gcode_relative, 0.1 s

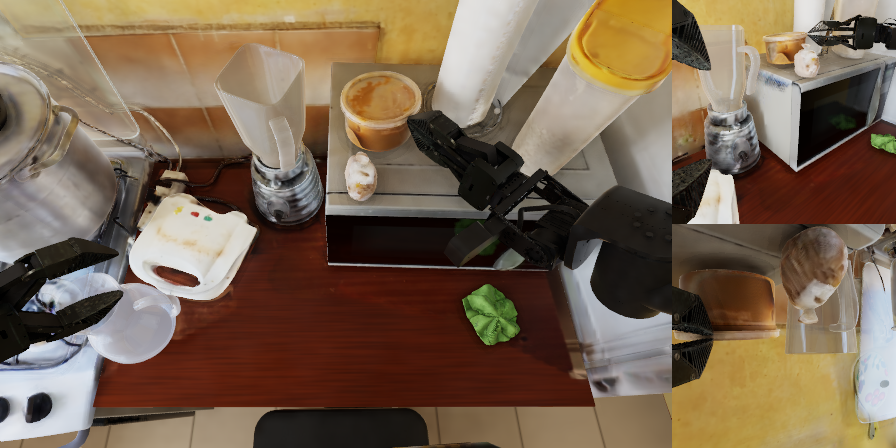R 554 -108 367, 77 64 -5, 4 4 100, 4. L 328 294 344, 58 -67 -46, -37 29 -88, 80. Camera 163 17 816, 44 0 -90, -1 -100 0

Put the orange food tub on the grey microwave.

T1 G91 G1 X0.4 Y-0.1 Z-3.0 A-0.4 B0.5 C0.0 S0.0
